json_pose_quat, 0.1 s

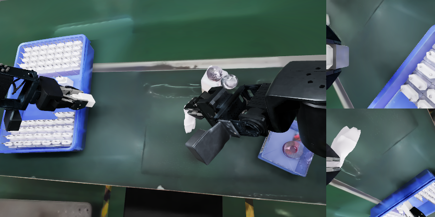R 313 -162 194, 24 63 -74, 61 50 62, 9. L 350 180 177, 15 -42 -90, 76 63 -16, 36. Camera 160 -194 715, 28 20 -94, 5 -98 -19
{"right": {"position": [0.313, -0.162, 0.194], "rotation": [0.008, -0.348, -0.866, -0.358], "gripper": 0.009}, "left": {"position": [0.350, 0.180, 0.177], "rotation": [0.159, 0.401, 0.888, -0.162], "gripper": 0.036}}

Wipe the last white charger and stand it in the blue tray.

{"right": {"position": [0.312, -0.193, 0.200], "rotation": [0.000, -0.422, -0.845, -0.329], "gripper": 0.000}, "left": {"position": [0.358, 0.213, 0.174], "rotation": [0.136, 0.334, 0.923, -0.134], "gripper": 0.000}}
